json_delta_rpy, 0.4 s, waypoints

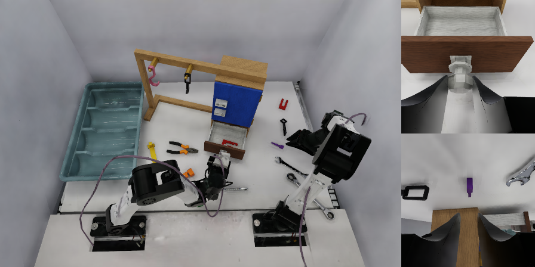R 329 -408 65, 19 33 -92, -87 49 0, 24. L 256 -98 62, 95 -30 -11, -30 -95 2, 33. Camera -167 10 942, 53 -2 -85, -2 -100 1

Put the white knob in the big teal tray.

{"right": {"position": {"x": 0.6, "y": 1.0, "z": 0.4}, "rotation": {"roll": 0.4, "pitch": 0.0, "yaw": 0.1}}, "left": {"position": {"x": 0.6, "y": -1.7, "z": 0.6}, "rotation": {"roll": 1.0, "pitch": 2.5, "yaw": 1.8}, "grip": 0.01}}
